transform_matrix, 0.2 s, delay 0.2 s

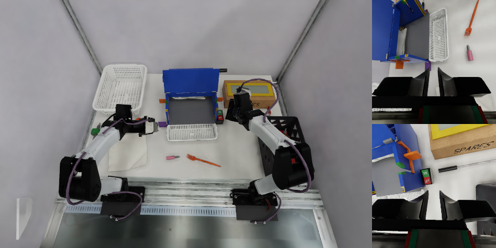R 378 -211 128, 71 4 -71, -10 -98 -16, 29. L 290 162 137, 27 -83 -48, -91 -6 -41, 20. Camera -171 2 960, 51 2 -86, 3 -100 0
right matrix: 0.701 -0.104 0.706 0.378 -0.184 -0.982 0.037 -0.211 0.689 -0.156 -0.707 0.128; gripper: 0.029
left matrix: -0.312 -0.910 0.273 0.290 -0.551 -0.061 -0.832 0.162 0.774 -0.410 -0.483 0.137; gripper: 0.020

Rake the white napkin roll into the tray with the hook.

right matrix: 0.552 -0.522 0.650 0.402 -0.497 -0.832 -0.247 -0.238 0.670 -0.187 -0.719 0.119
left matrix: -0.313 -0.910 0.272 0.290 -0.550 -0.060 -0.833 0.161 0.774 -0.411 -0.481 0.137
